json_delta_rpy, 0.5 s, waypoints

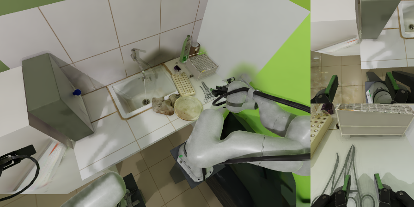R 304 -683 30, 82 -1 -57, -2 -100 0, 49. L 203 360 487, 50 0 -86, 0 -100 0, 91. Camera -81 39 961, 45 -25 -86, -48 -88 0

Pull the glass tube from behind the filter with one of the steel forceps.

{"right": {"position": {"x": 3.3, "y": -4.2, "z": -10.5}, "rotation": {"roll": -0.2, "pitch": 0.2, "yaw": -0.5}, "grip": 0.53}, "left": {"position": {"x": -0.3, "y": 0.2, "z": 0.4}}}
